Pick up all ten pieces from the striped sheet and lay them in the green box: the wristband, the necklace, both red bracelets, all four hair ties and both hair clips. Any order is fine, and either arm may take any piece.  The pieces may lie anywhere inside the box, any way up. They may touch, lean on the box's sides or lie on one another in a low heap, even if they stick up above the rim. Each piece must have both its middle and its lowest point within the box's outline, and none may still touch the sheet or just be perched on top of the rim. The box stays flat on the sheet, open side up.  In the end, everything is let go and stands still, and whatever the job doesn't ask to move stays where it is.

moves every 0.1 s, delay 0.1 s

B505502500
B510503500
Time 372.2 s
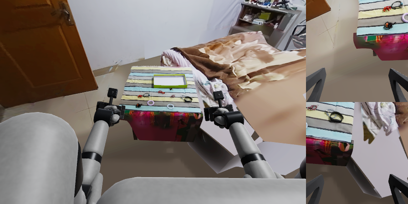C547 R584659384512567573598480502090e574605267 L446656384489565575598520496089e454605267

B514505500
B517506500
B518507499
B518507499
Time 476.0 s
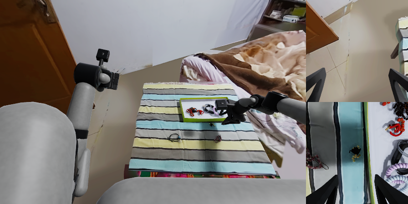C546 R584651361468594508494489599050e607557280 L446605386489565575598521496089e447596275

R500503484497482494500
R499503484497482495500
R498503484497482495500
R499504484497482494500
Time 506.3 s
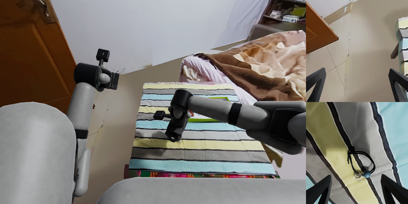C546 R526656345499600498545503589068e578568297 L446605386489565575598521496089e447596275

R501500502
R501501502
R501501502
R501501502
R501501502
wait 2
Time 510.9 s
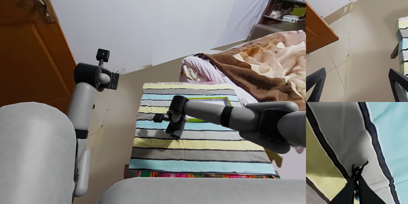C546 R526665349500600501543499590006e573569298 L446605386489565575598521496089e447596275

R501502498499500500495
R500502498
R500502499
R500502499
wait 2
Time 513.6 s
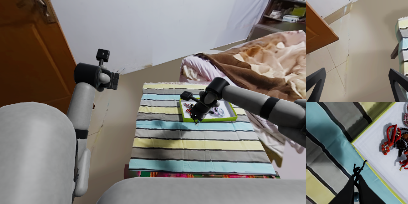C546 R552649368484597518568498573006e592563292 L446605386489565575598521496089e447596275

R526492522506509505500
R528493522506509505500
R529494524507510506500
R528496521506510505500
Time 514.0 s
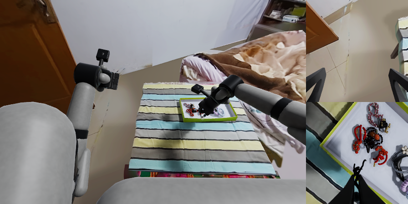C546 R563647377479593529577498564006e595564289 L446605386489565575598521496089e447596275

R528501520505510505500
R525504521506509506500
R523504520505509506500
R508501512503505504500
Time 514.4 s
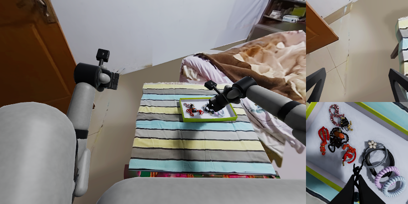C546 R576649384477590538585500552006e596566289 L446605386489565575598521496089e447596275

R501505509503502502500
R500508509503501502500
R502511506
R502508506
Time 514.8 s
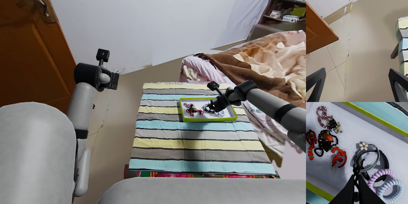C546 R577653385476589539586501551006e594568289 L446605386489565575598521496089e447596275

R500504508502501501500
R499502508502501502500
R499502507
R501503506
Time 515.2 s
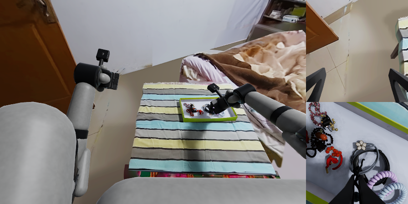C546 R578656386476589540586501550005e591569291 L446605386489565575598521496089e447596275

R500503506502501501500
R499501506
R499498505502501501540
R499496505502501501540
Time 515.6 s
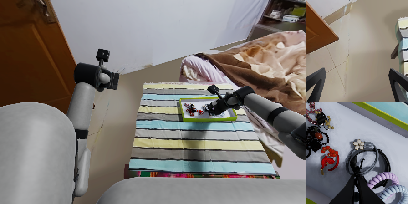C546 R578658387476588540587501550019e590570291 L446605386489565575598521496089e447596275

R500496505502501500535
R500495506502501500515
R500495506502501500505
R500496504
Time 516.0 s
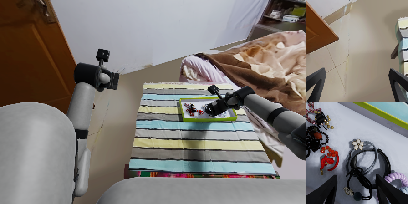C546 R579658387475588541587501549053e590570291 L446605386489565575598521496089e447596275

R500498503
hold
hold
hold
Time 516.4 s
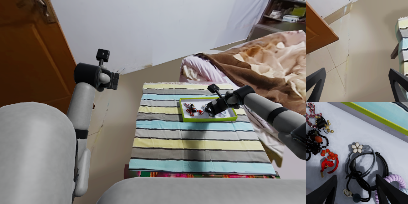C546 R578657388476588542587500549053e591570290 L446605386489565575598521496089e447596275

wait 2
R500488499
R499476497
R502465490
R505459484
R504458480
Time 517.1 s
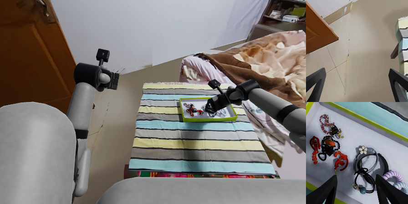C546 R575644385474587543587502549053e598566286 L446605386489565575598521496089e447596275

R502461476
R501463474
R502462476
R504479485
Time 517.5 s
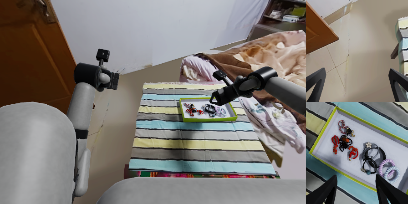C546 R573627377474587542587502550053e607559280 L446605386489565575598521496089e447596275

R507494495
R505504497
R501504497
R502504497
